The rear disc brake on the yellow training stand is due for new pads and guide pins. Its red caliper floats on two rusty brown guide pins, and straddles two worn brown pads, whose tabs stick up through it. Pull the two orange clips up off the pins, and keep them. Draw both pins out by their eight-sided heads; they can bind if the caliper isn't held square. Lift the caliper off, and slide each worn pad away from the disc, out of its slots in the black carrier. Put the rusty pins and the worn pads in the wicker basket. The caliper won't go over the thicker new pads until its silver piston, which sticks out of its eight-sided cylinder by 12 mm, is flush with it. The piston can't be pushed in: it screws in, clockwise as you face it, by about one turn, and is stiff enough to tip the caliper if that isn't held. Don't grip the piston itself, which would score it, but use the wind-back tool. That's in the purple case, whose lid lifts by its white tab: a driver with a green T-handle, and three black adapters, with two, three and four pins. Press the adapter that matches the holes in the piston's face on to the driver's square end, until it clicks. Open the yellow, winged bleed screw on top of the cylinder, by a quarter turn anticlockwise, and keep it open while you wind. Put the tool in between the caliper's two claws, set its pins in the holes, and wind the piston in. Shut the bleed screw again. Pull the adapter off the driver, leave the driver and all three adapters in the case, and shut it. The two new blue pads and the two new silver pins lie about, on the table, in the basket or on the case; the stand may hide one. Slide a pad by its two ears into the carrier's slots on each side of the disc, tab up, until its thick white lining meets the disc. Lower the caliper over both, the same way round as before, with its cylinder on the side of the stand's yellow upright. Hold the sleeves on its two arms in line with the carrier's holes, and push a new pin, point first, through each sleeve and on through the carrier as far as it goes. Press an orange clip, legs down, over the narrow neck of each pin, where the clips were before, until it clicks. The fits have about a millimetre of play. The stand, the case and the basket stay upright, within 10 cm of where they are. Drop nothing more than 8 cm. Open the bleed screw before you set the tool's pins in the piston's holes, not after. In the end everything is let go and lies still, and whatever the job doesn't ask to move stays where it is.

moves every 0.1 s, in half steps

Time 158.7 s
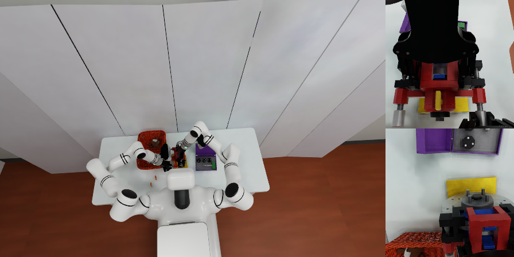C560 R470815375463593495514500401054e542753350 L460822358540591507514501401017e381746326

L504500498
L504500498
L504500498
L504500498500500500506
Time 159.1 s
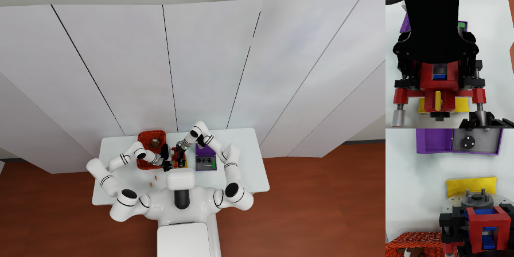C560 R470815375463593495514500401054e542753350 L461822358540591507514501401017e381746326

hold
hold
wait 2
L504500498
L507498497
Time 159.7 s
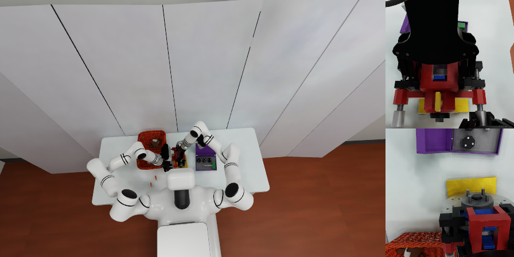C560 R470815375463593495514500401054e542753350 L461822358540591507514501401017e382746326

L510498499
L514498500
L510500499
L508500498
